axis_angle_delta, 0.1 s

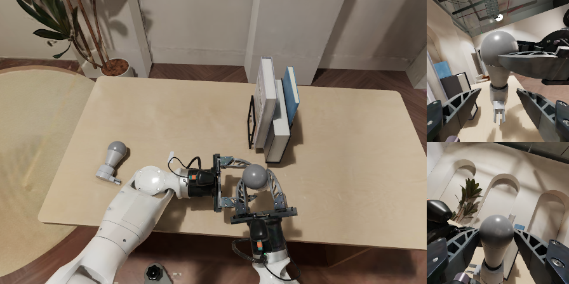R 477 -24 200, 91 30 29, 17 -90 40, 58. L 496 -21 130, 16 -99 4, -95 -17 -27, 67. Camera 175 23 770, 55 10 -83, 17 -99 0

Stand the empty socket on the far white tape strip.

right position: 0.0 0.0 0.0; gripper: 1.7
left position: 0.1 -1.4 0.1; rotation: 0.01 -0.05 1.00 0.4; gripper: 6.6
